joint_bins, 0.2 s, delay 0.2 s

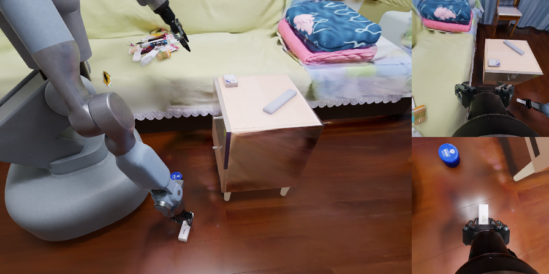R joints -46 67 -38 17 17 2 -11, 234 -401 -409, 18 0 -98, 77 -62 14, 35. L joints -28 -50 74 -119 -130 15 -63, 471 38 178, 50 -17 -85, -33 -95 0, 102. Camera 116 -845 543, 32 66 -68, 90 -44 -1

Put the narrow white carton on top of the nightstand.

118 100 130 182 131 103 134 0 128 128 128 128 128 128 128 254
